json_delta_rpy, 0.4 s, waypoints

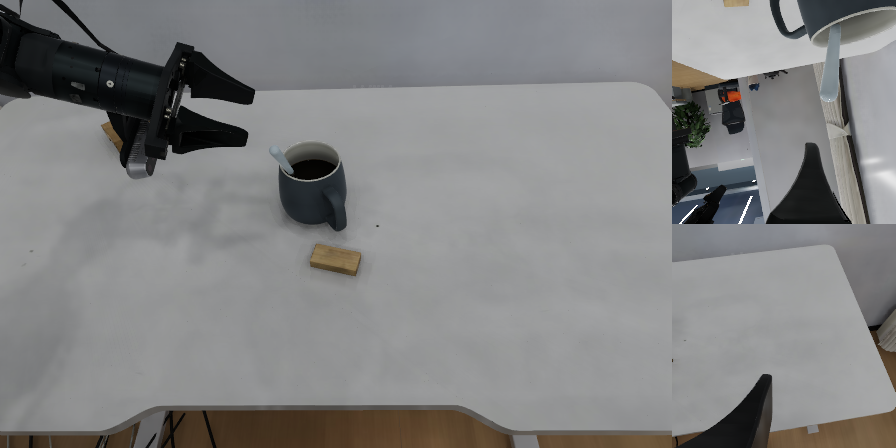R 97 -330 368, 76 -10 -65, -16 -99 -3, 100. L 398 107 183, 1 -94 -35, 98 -5 17, 54. Camera 6 -1 469, 63 1 -77, -2 -100 -3

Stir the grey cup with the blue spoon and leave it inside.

{"right": {"position": {"x": 0.1, "y": -0.1, "z": 0.1}}, "left": {"position": {"x": 0.7, "y": 1.5, "z": 3.0}, "rotation": {"roll": 0.1, "pitch": -0.3, "yaw": 0.1}, "grip": 0.55}}
